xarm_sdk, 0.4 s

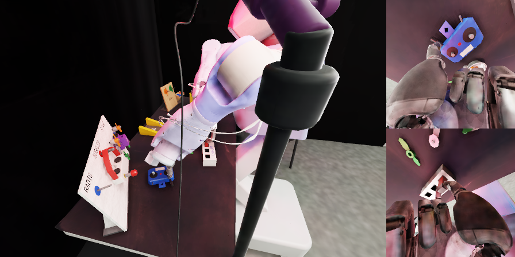R 266 134 80, 15 5 -99, 13 -99 -3, 17, tips -48 -76 197, -46 -102 197, -28 -75 101, -8 -76 93, 11 -84 84. L 430 331 56, 32 13 -94, 39 -92 1, 90, tips -61 45 196, -62 151 196, -28 79 96, -7 80 91, 13 87 82. Camera 236 816 597, 12 -82 -55, -99 -15 0
right.set_servo_cartesian([265.9, 133.7, 79.5, -178.4, -9.0, 7.2])
right.set_gripper_position(153)
right.move_thumb(-48.4, -76.1, 196.6)
right.move_index(-45.9, -101.6, 197.2)
right.move_middle(-28.2, -74.5, 100.9)
right.move_ring(-8.4, -76.0, 92.8)
right.move_little(11.3, -83.9, 83.7)
left.set_servo_cartesian([430.2, 331.0, 56.3, 179.7, -20.2, 23.0])
left.set_gripper_position(779)
left.move_thumb(-61.0, 45.1, 196.2)
left.move_index(-61.7, 151.3, 195.9)
left.move_middle(-27.7, 78.8, 96.3)
left.move_ring(-6.8, 80.2, 90.7)
left.move_little(12.5, 86.6, 82.2)

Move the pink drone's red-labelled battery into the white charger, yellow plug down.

right.set_servo_cartesian([266.1, 134.3, 80.0, -177.9, -9.0, 7.2])
right.set_gripper_position(312)
right.move_thumb(-51.2, -70.7, 198.7)
right.move_index(-47.0, -104.7, 198.4)
left.set_servo_cartesian([430.0, 331.0, 56.4, 179.7, -20.2, 22.9])
left.set_gripper_position(804)
left.move_thumb(-61.0, 45.2, 196.2)
left.move_index(-61.6, 151.0, 195.9)
